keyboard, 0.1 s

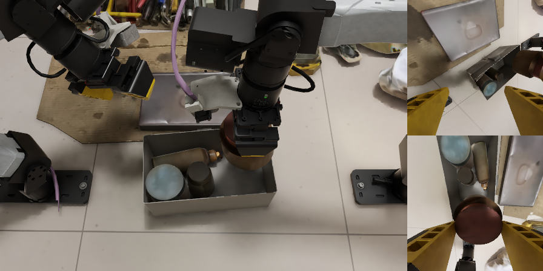R 45 518 294, -12 99 -2, -4 1 100, 70. L -161 529 370, 46 89 -7, 83 -45 -33, 93. Camera 707, -4 88 47, 100 5 0

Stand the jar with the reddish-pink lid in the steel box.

R> a2 f1 s2 x41
